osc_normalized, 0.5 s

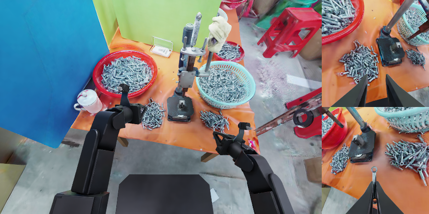R 414 -204 106, 76 36 -54, 10 -88 -46, 5. L 497 102 172, 61 -46 -64, -27 -89 37, 29. Base. Camera 217 24 674, 50 0 -87, 0 -100 0

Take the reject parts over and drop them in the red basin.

[0.067, 0.420, 0.031, 0.225, -0.205, 0.236, 1.00, -0.200, -0.318, 0.011, -0.239, 0.117, -0.149, 0.41, 0.000, 0.000, 0.000]
